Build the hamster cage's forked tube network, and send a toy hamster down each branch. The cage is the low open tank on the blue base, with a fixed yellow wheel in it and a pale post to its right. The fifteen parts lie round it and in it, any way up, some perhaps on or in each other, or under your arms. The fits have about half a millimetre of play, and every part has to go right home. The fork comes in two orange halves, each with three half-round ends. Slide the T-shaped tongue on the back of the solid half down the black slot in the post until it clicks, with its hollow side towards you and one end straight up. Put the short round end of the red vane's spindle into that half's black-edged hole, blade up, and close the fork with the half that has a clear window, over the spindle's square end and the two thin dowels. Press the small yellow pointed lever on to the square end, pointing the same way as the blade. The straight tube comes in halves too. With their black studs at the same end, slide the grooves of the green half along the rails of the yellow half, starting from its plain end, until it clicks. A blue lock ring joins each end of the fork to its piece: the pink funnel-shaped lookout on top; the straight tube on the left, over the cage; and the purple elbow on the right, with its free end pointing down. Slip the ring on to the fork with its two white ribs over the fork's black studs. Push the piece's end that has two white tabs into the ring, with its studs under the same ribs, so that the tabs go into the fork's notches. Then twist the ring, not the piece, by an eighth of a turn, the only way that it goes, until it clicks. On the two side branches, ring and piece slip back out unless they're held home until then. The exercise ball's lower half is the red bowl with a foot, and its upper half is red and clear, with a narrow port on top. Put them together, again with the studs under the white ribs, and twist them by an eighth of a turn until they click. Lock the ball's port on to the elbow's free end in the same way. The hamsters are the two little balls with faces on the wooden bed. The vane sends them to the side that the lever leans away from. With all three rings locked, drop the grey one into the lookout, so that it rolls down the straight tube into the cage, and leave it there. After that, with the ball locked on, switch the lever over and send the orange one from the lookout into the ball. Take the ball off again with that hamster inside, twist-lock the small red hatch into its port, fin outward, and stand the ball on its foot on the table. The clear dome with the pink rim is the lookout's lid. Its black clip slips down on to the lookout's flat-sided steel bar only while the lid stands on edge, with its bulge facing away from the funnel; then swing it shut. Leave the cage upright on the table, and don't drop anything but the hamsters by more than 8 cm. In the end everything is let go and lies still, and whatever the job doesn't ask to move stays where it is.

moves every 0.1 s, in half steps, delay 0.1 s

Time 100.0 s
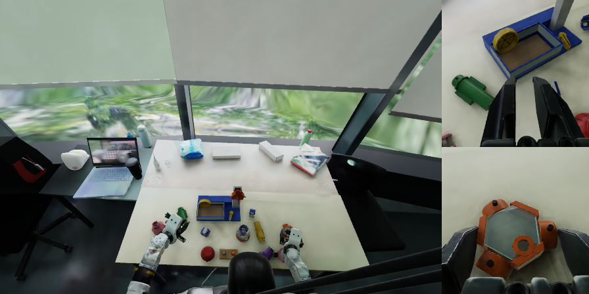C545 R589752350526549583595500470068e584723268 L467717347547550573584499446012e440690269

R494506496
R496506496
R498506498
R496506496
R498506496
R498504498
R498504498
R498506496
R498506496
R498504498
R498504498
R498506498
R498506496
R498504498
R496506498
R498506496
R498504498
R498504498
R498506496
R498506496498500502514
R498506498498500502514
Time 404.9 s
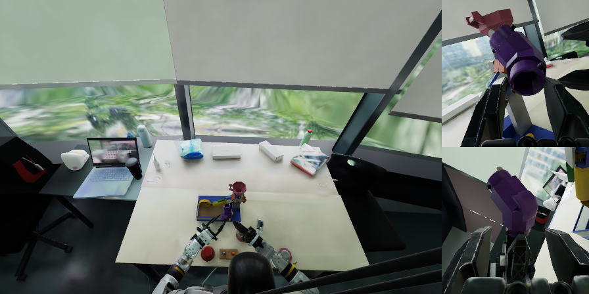C545 R515710344422477558507590544045e582722284 L506711349571475565570533436029e452719280

R494502490
R494502492
R494504492
R494504492
R494504492
R494504492
R494502492
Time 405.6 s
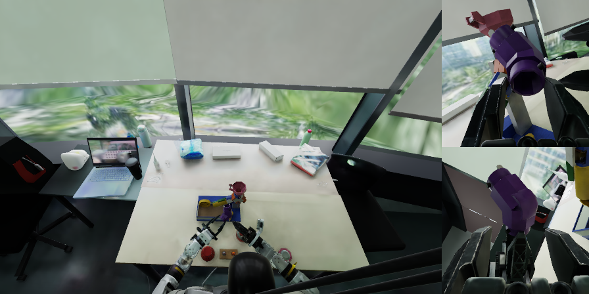C545 R515710344422477558507589544045e582722284 L506711349571475565570533436029e452719280

R496502492
R496502494
R496502494
R498502496
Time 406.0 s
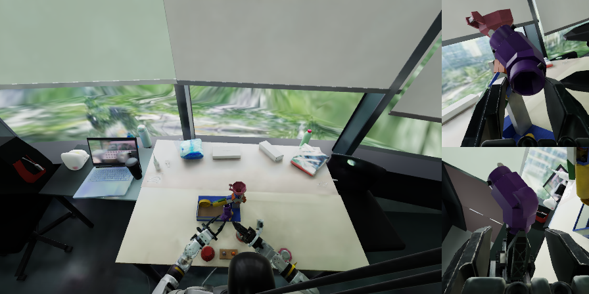C545 R515710343422477558507589544045e582722284 L506711349571475565570533436029e452719280

R498502496
R482502503496500498500
R472500509494500498500
R469500514494500498500
R477504511494500498500e470518505
R480502509e468520502
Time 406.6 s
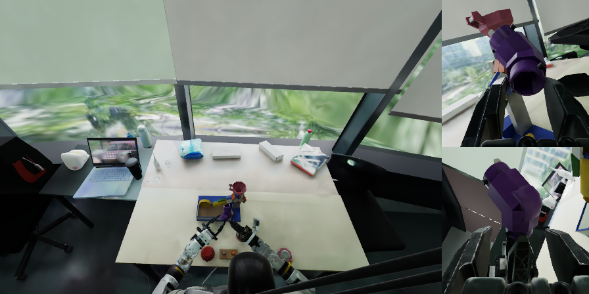C545 R510710345421479558507591542045e579723286 L506711349571475565570533436029e452719280

R486498511
R491500512
R490498508
R488496509
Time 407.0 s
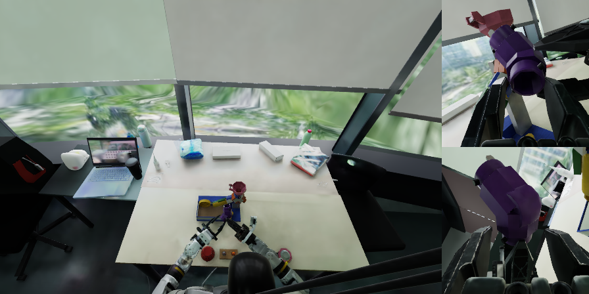C545 R508710347421480559507591540045e574725287 L506711349571475565570533436029e452719280

R486496509e472512501
R488498507e472516497
R494498502
hold
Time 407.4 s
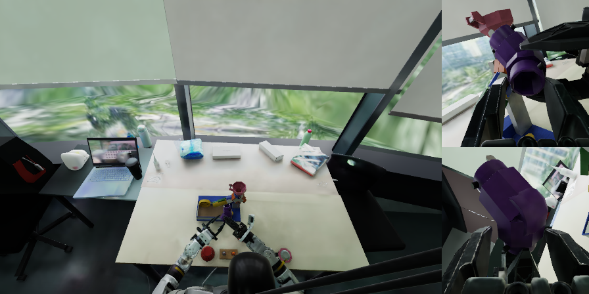C545 R506709348421480558507591541045e571727288 L506711349571475565570533436029e452719280

hold
hold
hold
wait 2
R498500498500500500460
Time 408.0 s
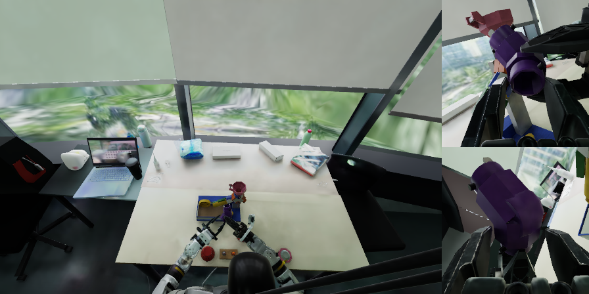C545 R506710348421481559508591541045e571727287 L506711349571475565570533436029e452719280

R498500498500500500460
R500502500500500500465
R500502500500500500465
R498502500500500500465
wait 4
L500500500500500500514
L500500500500500500511
